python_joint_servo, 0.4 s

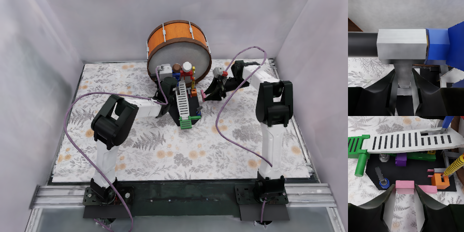R joints 5 136 108 -65 -75 -94, 435 -116 96, -10 96 -27, 99 11 2, 27. L joints -34 122 72 27 -39 -14, 510 87 88, 94 12 -30, 13 -99 -1, 19. Camera -126 23 853, 51 2 -86, 0 -100 -2
right.servo_j([0.081, 2.368, 1.880, -1.129, -1.304, -1.639])
right.gripper.move(0.027)
left.servo_j([-0.592, 2.122, 1.257, 0.469, -0.677, -0.247])
left.gripper.move(0.019)

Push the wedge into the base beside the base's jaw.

right.servo_j([0.148, 2.340, 1.712, -0.759, -1.292, -1.395])
right.gripper.move(0.000)
left.servo_j([-0.571, 2.152, 1.279, 0.509, -0.700, -0.227])
left.gripper.move(0.000)
